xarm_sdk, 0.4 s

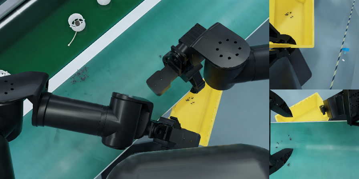R 297 -143 14, -15 -9 -98, 83 54 -18, 94. L 112 -132 -66, -24 -57 -79, -89 46 -6, 4. Camera 161 31 755, 17 -3 -99, -16 -99 0
right.set_servo_cartesian([296.9, -143.3, 14.2, -169.7, -0.4, 122.9])
right.set_gripper_position(850)
left.set_servo_cartesian([112.0, -131.9, -65.9, -175.7, -37.7, -119.9])
left.set_gripper_position(37)

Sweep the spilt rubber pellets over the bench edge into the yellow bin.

right.set_servo_cartesian([367.0, -112.3, -1.7, -171.9, -0.1, 122.9])
left.set_servo_cartesian([115.0, -134.8, -66.1, -175.6, -37.7, -119.9])
left.set_gripper_position(0)
